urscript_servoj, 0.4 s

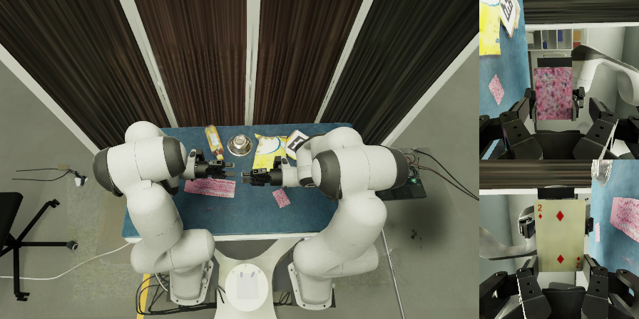R joints 5 14 0 -153 92 91 -122, 327 35 186, -5 100 0, 0 0 -100, 52. L joints 12 16 3 -149 -77 84 31, 360 87 193, 2 -100 2, -2 2 100, 74. Camera -133 39 1189, 48 2 -88, 3 -100 0
servoj([0.0861, 0.2388, 0.0062, -2.6746, 1.6111, 1.5817, -2.1243]) # right
rq_move(98) # right
servoj([0.2132, 0.2801, 0.0531, -2.5991, -1.3385, 1.4702, 0.5469]) # left
rq_move(33) # left

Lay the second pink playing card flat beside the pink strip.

servoj([0.0879, 0.2362, 0.0060, -2.6758, 1.6115, 1.5829, -2.1234]) # right
rq_move(128) # right
servoj([0.1952, 0.2667, 0.0424, -2.6218, -1.3765, 1.5123, 0.5427]) # left
